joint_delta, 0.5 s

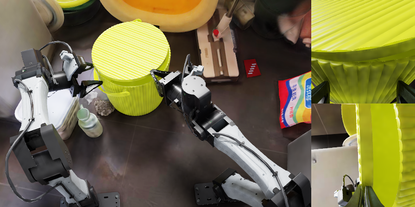R joints 31 62 48 2 -3 90, 327 -22 302, 81 55 -21, -18 -11 -98, 5. L joints 15 100 83 -57 68 73, 383 171 233, 33 -87 -36, -93 -36 1, 70. Camera -102 19 1032, 41 -4 -91, -10 -100 0

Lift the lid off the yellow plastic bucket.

R500487446638499504495 L499497494510501493501
